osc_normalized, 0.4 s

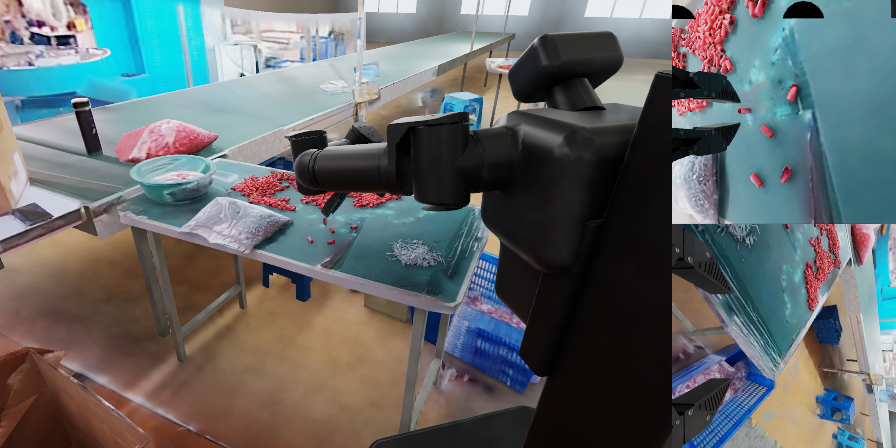R 364 -222 105, 78 15 -61, 18 -98 -1, 108. L 590 277 55, 37 37 -85, -71 71 0, 29. Camera -545 532 635, 85 -21 -47, -23 -97 1

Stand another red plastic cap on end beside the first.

[0.000, 0.000, 0.000, 0.000, 0.000, 0.000, -1.00, -0.198, -0.018, 0.012, 0.086, -0.116, -0.395, 0.44]
